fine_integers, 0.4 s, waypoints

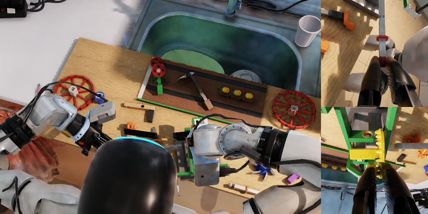R 226 -77 140, 39 12 -91, -28 96 0, 9. L 184 98 93, -21 -79 -58, -78 -22 59, 9. Camera -90 -50 860, 47 8 -88, 16 -99 0
22601,-7704,14011,-3808,26940,884,887,18428,9823,9303,19158,-10889,2845,894

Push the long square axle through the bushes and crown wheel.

22494,-7694,13520,-3797,26954,885,0,18431,9839,9298,19162,-10875,2842,0
